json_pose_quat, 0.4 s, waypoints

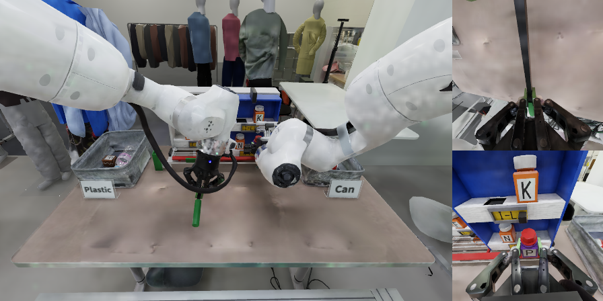R 619 -135 138, 94 1 -34, 1 -100 0, 39. L 402 86 84, -13 25 -96, 5 -96 -26, 13. Camera -58 15 561, 83 -3 -55, -2 -100 2
{"right": {"position": [0.619, -0.135, 0.138], "rotation": [0.005, -0.818, -0.006, -0.575], "gripper": 0.039}, "left": {"position": [0.402, 0.086, 0.084], "rotation": [0.129, -0.989, -0.031, 0.062], "gripper": 0.013}}

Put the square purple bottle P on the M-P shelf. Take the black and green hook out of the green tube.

{"right": {"position": [0.618, -0.134, 0.139], "rotation": [0.004, -0.816, -0.004, -0.578], "gripper": 0.000}, "left": {"position": [0.397, 0.076, 0.054], "rotation": [0.128, -0.984, -0.024, 0.124], "gripper": 0.000}}
